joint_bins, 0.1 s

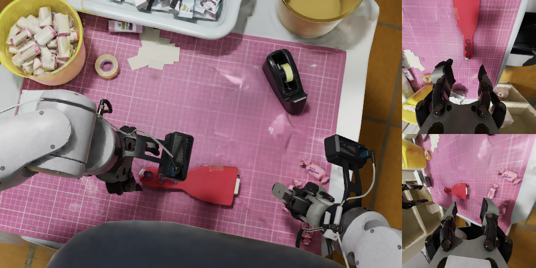R joints -99 -54 75 -122 -26 24 56, 298 -118 113, 32 55 -77, 4 -82 -57, 55. L joints 55 -39 -32 -118 44 -31 -66, 277 134 121, 2 -31 -95, -100 -7 0, 54. Camera 190 8 1052, 18 4 -98, 23 -97 0

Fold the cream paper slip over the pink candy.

done
